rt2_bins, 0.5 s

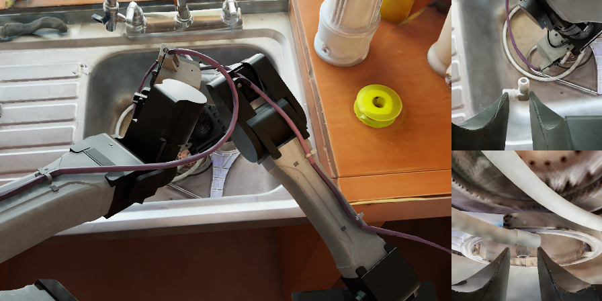R 439 -41 -190, 10 -26 -96, 91 41 -2, 25. L 292 90 80, 84 3 -54, -18 -92 -34, 18. Camera -117 4 701, 50 -4 -87, -8 -100 0

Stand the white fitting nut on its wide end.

0 132 130 142 130 127 126 184 128 128 128 128 128 128 255
